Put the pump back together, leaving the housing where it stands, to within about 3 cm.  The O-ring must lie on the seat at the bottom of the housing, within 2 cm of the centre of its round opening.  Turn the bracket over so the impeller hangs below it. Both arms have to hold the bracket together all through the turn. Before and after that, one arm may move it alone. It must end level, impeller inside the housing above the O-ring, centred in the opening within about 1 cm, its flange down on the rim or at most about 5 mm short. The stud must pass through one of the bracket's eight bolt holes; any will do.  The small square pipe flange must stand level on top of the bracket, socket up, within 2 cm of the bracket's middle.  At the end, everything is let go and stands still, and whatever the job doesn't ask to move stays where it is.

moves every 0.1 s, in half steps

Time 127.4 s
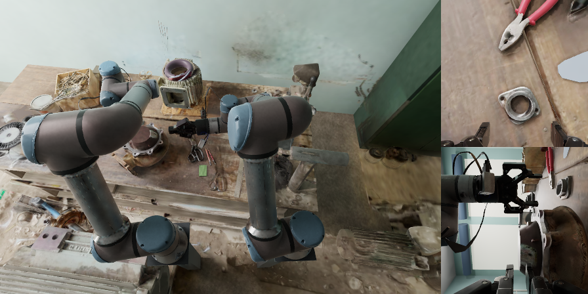C559 R438717404401501490501600501017 L388736439500600500549500587076

L490540510
L488540512
L488540510498498500500
L490532508
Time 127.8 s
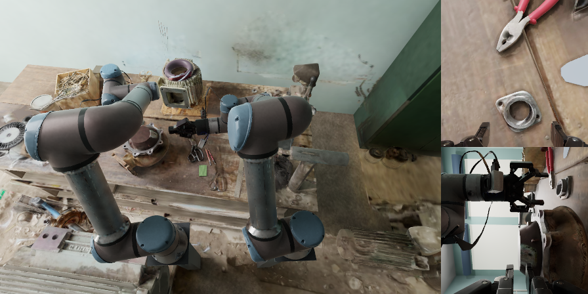C559 R438717404401501490501600501017 L387741440500600500549500587076

L492530509
L495528507
L495528505
L495526503
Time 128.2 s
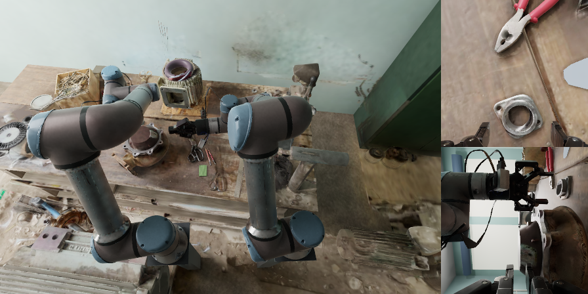C559 R438717404401501490501600501017 L386744441500600499549501587076

L495526503
L498524502
L498524502
L498520500
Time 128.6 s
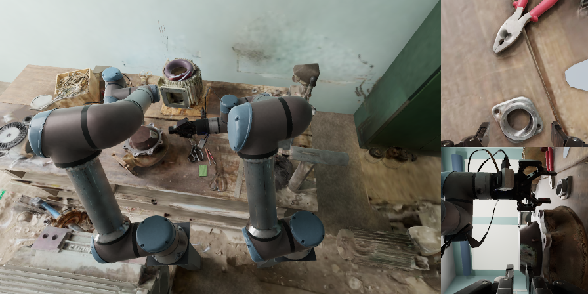C559 R438717404401501490501600501017 L386746441500600499549501587076

L498518500
L498516500
L498516500
L498516498
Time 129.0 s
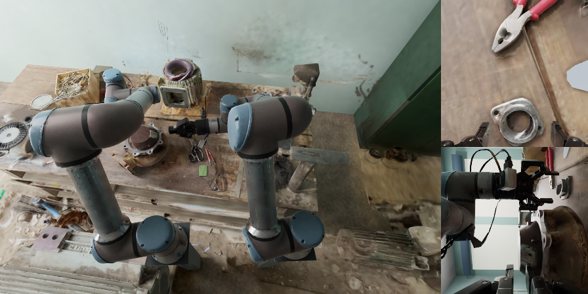C559 R438717404401501490501600501017 L386748441500600499548501587076

L498516498
L498514498
L498514498
L498514500
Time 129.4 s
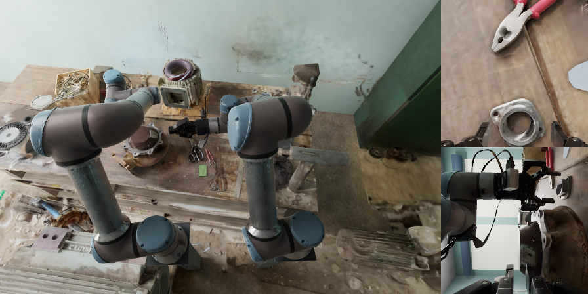C559 R438717404401501490501600501017 L386749441500600499548501587076

L498514500
L500514500
L500514498
L500514498
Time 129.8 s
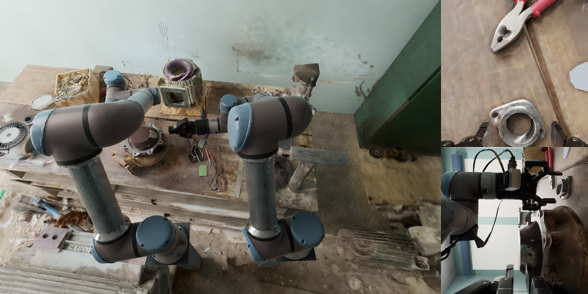C559 R438717404401501490501600501017 L385750441500600499548501587076

L500514498
L500514498
L500512500
L500510500500500500460
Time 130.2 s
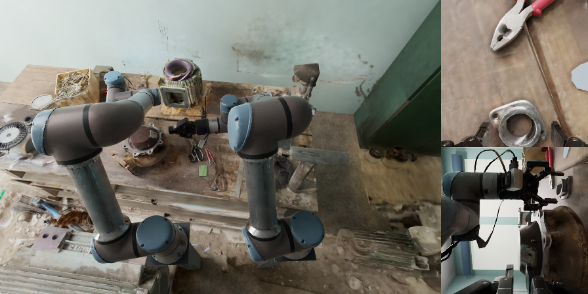C559 R438717404401501490501600501017 L385751441500600499548501587076

L500508500500500500460
L500506500500500500460
L500506498
L500506498500500500460
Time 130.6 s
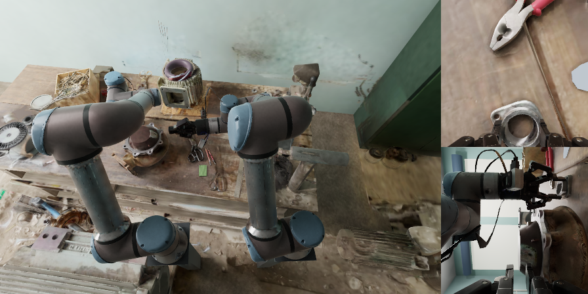C559 R438717404401501490501600501017 L385751441500600500548500587047

L500504498500500500460
L500504498500500500460
L500504498498500500460
L500504498
L500504498
L500504498
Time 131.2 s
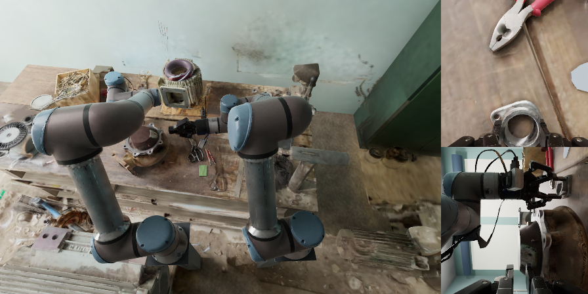C559 R438717404401501490501600501017 L385751442500600500548500587046

L500504498
L500504498
L498504498
L498504498
L500504498
L500504498
L500504498
L500504498
L500504498
L501474496
L501444496
L501396494
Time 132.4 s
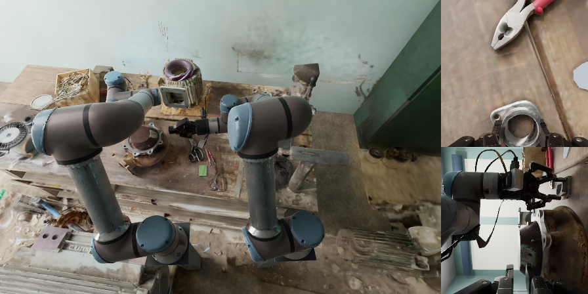C559 R438717404401501490501600501017 L386750441500600498548501587046

L503352494
L503322493
L503356493
L506348491
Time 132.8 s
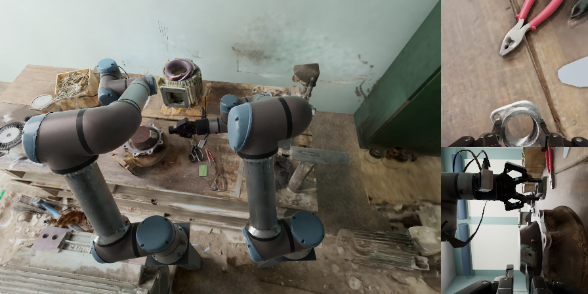C559 R438717404401501490501600501017 L386733440500600498548501587046

L518352469
L529348445
L532378439
L532414439
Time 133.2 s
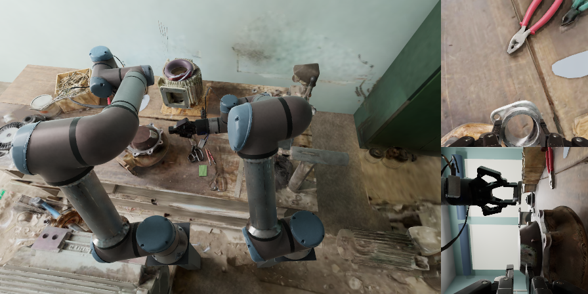C559 R438717404401501490501600501017 L388716435500600499548501587046

L529448443
L526470448
L526482452
L525488454
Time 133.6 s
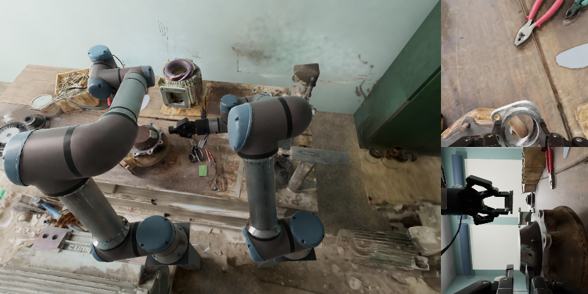C559 R438717404401501490501600501017 L392712429500600499548501587046

L525490456
L523490458
L523492458
L523494458
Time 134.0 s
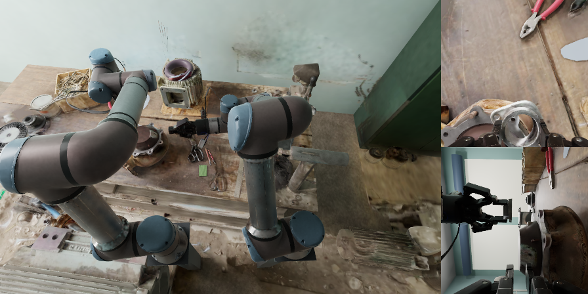C559 R438717404401501490501600501017 L395711423500600499548501587046

L523496458
L523498458
L523498458
L525498456
